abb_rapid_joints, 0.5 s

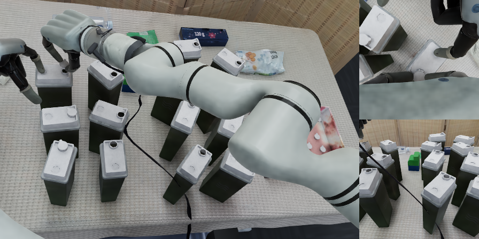R joints 137 -102 -37 -38 20 -3 -10, 486 226 228, -17 20 -97, 76 65 0, 16, tips -11 99 114, -29 113 142, -31 81 89, -41 86 70, -56 84 59. L joints -61 -43 5 -84 118 23 -91, 436 279 221, -25 -65 -72, 94 1 -33, 94, tips -11 71 140, -2 152 148, 13 80 96, 28 85 79, 41 88 63. Camera -5 199 853, 47 -28 -83, -14 -96 25
T_ROB_R: MoveAbsJ [137.2,-102.1,-37.4,-37.6,19.5,-3.5,-10.4], vmax, fine, tool0;
T_ROB_R: g_MoveTo 16.1;
T_ROB_R: Set_thumb [-11.4,99.4,114.4];
T_ROB_R: Set_index [-28.9,113.4,142.4];
T_ROB_R: Set_middle [-30.6,80.9,89.5];
T_ROB_R: Set_ring [-40.8,86.3,69.9];
T_ROB_R: Set_little [-55.7,84.1,58.8];
T_ROB_L: MoveAbsJ [-61.1,-43.0,4.9,-84.4,117.9,23.1,-90.9], vmax, fine, tool0;
T_ROB_L: g_MoveTo 93.8;
T_ROB_L: Set_thumb [-11.2,71.4,140.0];
T_ROB_L: Set_index [-1.6,152.3,148.4];
T_ROB_L: Set_middle [13.5,79.8,96.2];
T_ROB_L: Set_ring [27.6,85.3,78.9];
T_ROB_L: Set_little [41.4,87.5,63.5];

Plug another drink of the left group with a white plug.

T_ROB_R: MoveAbsJ [135.8,-104.9,-38.3,-35.6,19.6,-2.4,-9.8], vmax, fine, tool0;
T_ROB_R: g_MoveTo 0.0;
T_ROB_R: Set_thumb [-11.6,99.2,114.9];
T_ROB_R: Set_index [-29.0,113.6,142.5];
T_ROB_L: MoveAbsJ [-61.1,-43.1,5.2,-84.5,118.0,22.8,-90.9], vmax, fine, tool0;
T_ROB_L: g_MoveTo 94.0;
T_ROB_L: Set_index [-1.6,152.5,148.3];
